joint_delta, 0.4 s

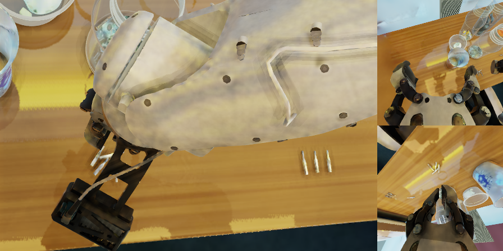R joints -156 106 138 -88 -30 -36 30, 299 96 101, 5 5 -100, 49 87 7, 5. L joints 109 -80 -121 -134 51 -29 -61, 358 335 218, 79 -24 -57, -27 -96 2, 120. Camera 138 193 847, 21 -23 -95, -5 -97 22

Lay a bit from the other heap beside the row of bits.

R441511483559493480501499
